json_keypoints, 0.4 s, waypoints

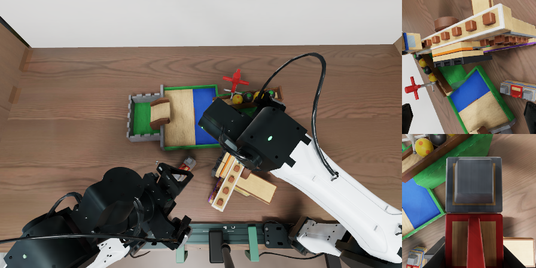R 246 -85 282, 44 -24 -87, -48 -87 0, 31. L 112 92 313, 35 -62 -70, -57 45 -68, 90. Camera 60 37 806, 34 2 -94, 0 -100 -2
{"right": {"points": [193.4, -56.1, 385.7, 258.3, -62.7, 281.8, 233.5, -107.4, 281.7]}, "left": {"points": [69.9, 166.1, 397.9, 80.8, 117.4, 275.7, 143.9, 67.3, 351.2]}}

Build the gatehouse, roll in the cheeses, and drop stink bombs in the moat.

{"right": {"points": [191.9, -60.5, 375.9, 252.6, -71.2, 271.3, 234.8, -103.8, 270.9]}, "left": {"points": [69.9, 166.1, 398.0, 80.6, 117.5, 275.5, 144.0, 67.2, 351.3]}}
